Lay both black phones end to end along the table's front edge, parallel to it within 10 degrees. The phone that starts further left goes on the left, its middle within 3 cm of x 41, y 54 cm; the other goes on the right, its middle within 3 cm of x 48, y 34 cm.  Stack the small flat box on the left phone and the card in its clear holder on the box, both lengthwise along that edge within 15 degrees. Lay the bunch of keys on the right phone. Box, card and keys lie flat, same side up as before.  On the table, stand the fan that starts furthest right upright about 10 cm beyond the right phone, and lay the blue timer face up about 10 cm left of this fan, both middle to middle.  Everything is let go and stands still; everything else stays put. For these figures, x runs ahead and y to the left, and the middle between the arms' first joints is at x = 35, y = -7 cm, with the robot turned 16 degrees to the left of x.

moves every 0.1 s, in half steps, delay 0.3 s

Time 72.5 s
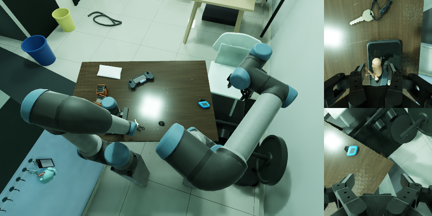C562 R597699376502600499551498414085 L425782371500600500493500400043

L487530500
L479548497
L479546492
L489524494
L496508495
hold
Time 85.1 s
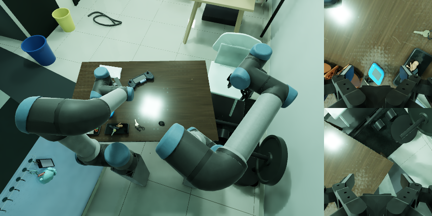C562 R597699376502600499551498414085 L417759405500600499545500411085

hold
hold
hold
hold
L484502509500488500500
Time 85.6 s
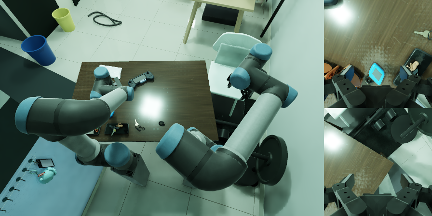C562 R597699376502600499551498414085 L417758405500600500545500411085

L442512531500460500500
L384526555500426500500
L341540561500404500500
L335546549500406500500
L374538527500432500500
L438522508500468500500
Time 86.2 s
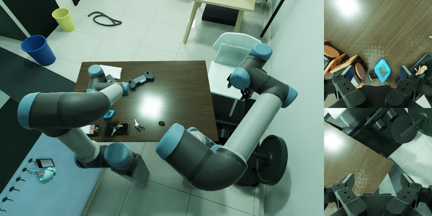C562 R597699376502600499551498414085 L401762413500600500575500434085

L482508499500492500500
L499504498
L498504496
L498504496
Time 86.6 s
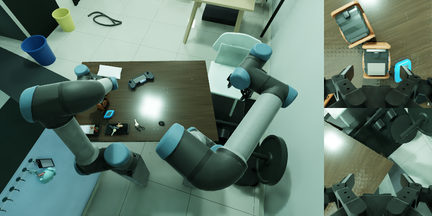C562 R597699376502600499551498414085 L385766417500600501591500458085

L498504496
L499504498
L499504498
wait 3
L498534501
L497594503
L498618501
L499578498
L499522498
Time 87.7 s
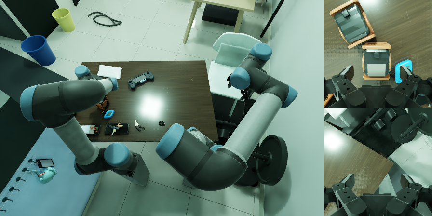C562 R597699376502600499551498414085 L385772417500600501591500458085

L499500498
hold
hold
hold
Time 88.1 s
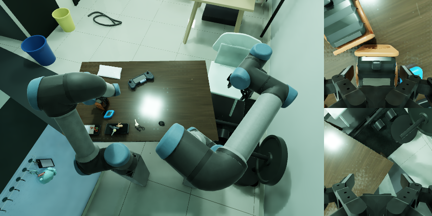C562 R597699376502600499551498414085 L385782416500600500591500458085

L500492500500500500460
L500488500500500500460
L501476502500500500460
L500470504500500500474
L500436504500500500481
L500410504502500499481
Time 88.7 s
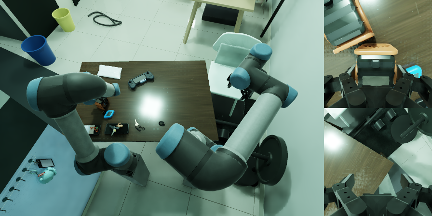C562 R597699376502600499551498414085 L385781416500600500591500458063

L530398484503500501481
L560408464
L554444469
L524472489
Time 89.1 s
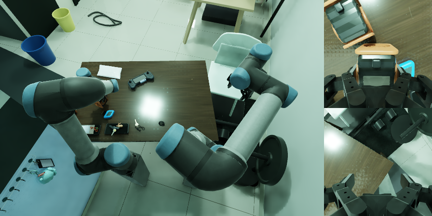C562 R597699376502600499551498414085 L386768415500600499591499458063

L502496504
L502496504
L502496504
L502496504
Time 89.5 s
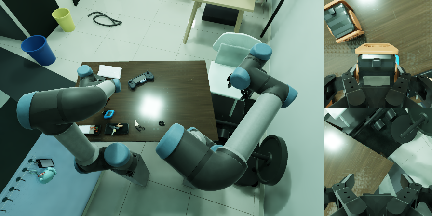C562 R597699376502600499551498414085 L392761411500600500591500458063

L501496502
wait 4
L537510485
L610536441
L663556395
L640552392
L569526438
L516508482
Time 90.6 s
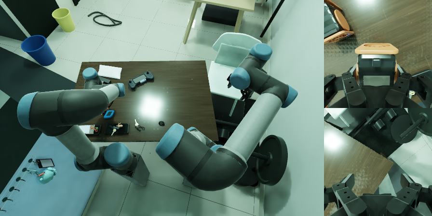C562 R597699376502600499551498414085 L408767402500600500591500458063

hold
hold
hold
L504518494
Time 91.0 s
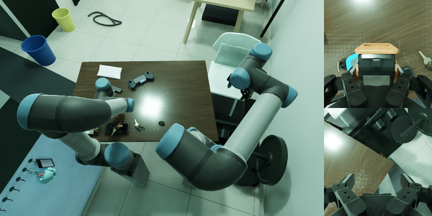C562 R597699376502600499551498414085 L417770395500600500591500458063

L513550485
L521576473
L518568472
L509538481
L503512492
L500504496
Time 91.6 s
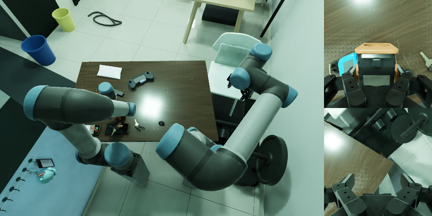C562 R597699376502600499551498414085 L420780391500600501591500458063

L500504496
L500504496
L500504496
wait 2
L500500500500502500514
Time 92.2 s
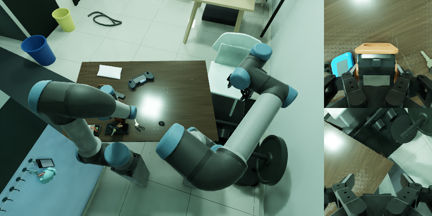C562 R597699376502600499551498414085 L420781391500600500591500458063

L500500500500502500514
L500450500500502500514
L500402500500500500508
L502366504
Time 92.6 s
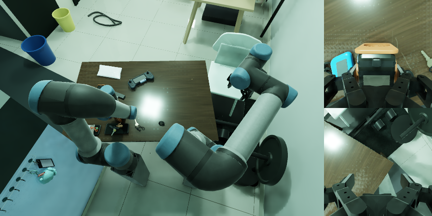C562 R597699376502600499551498414085 L420781391500600500591500458069

L500368504
L500368504
L500366504
L501414502
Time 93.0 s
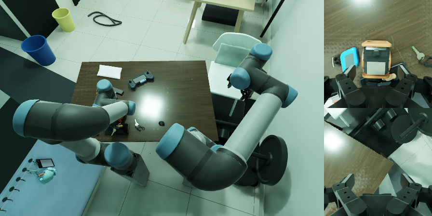C562 R597699376502600499551498414085 L420762390500600499591500458077

L501460502
hold
L499496503
L499496503
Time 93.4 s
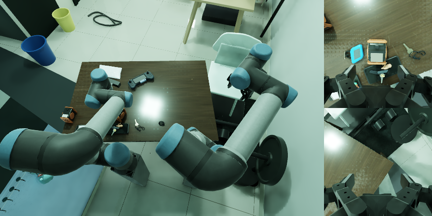C562 R597699376502600499551498414085 L420746390500600500591500458077

hold
hold
hold
hold
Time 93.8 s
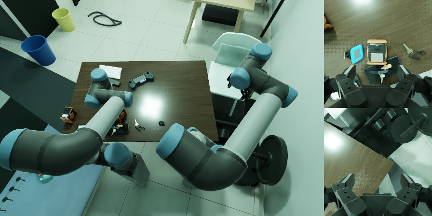C562 R597699376502600499551498414085 L420745390500600500591500458077

hold
hold
hold
hold
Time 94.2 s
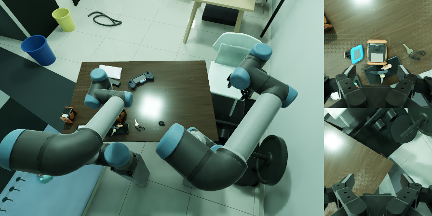C562 R597699376502600499551498414085 L420745391500600500591500458077

hold
hold
hold
hold
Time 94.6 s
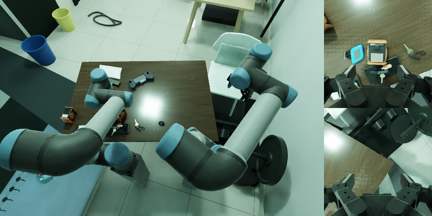C562 R597699376502600499551498414085 L420745391500600500591500458077

done
